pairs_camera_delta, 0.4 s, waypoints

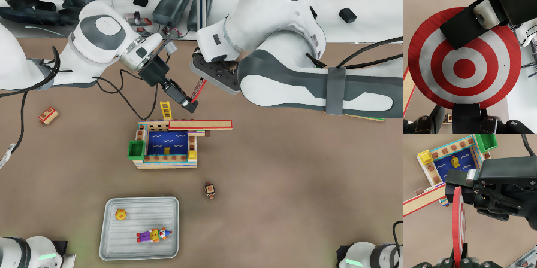R 10 -162 696, -35 19 92, -86 -46 -23, 5. L -31 -80 721, 70 66 28, 10 29 -95, 45. Camera 904, 1 -45 -89

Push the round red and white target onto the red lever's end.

R: position x=+5 y=-1 z=+4 rotation rx=+0.1 ry=+0.6 rz=+0.1 grip=-5 | L: position x=-26 y=-29 z=-17 rotation rx=+0.0 ry=+0.0 rz=+0.0 grip=-1
